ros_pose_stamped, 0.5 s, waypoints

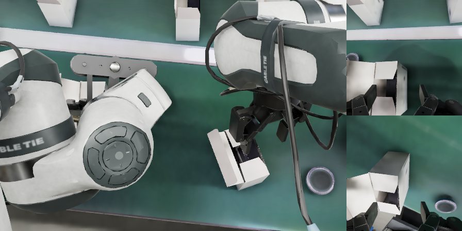R 306 -163 112, -47 -2 -88, 42 -88 -21, 72. L 344 120 112, 41 22 -88, 9 -97 -21, 72. Camera 122 -24 852, 28 3 -96, 11 -99 0
right_pose: {position: {x: 0.3062, y: -0.1635, z: 0.1116}, orientation: {x: -0.940, y: -0.236, z: 0.240, w: 0.050}}
right_gripper: {position: 0.0720}
left_pose: {position: {x: 0.3436, y: 0.1204, z: 0.1125}, orientation: {x: -0.970, y: -0.021, z: -0.215, w: 0.111}}
left_gripper: {position: 0.0719}

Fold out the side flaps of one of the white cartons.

right_pose: {position: {x: 0.3060, y: -0.1650, z: 0.1113}, orientation: {x: -0.940, y: -0.235, z: 0.241, w: 0.050}}
right_gripper: {position: 0.0718}
left_pose: {position: {x: 0.3445, y: 0.1224, z: 0.1123}, orientation: {x: -0.969, y: -0.023, z: -0.221, w: 0.112}}
left_gripper: {position: 0.0722}
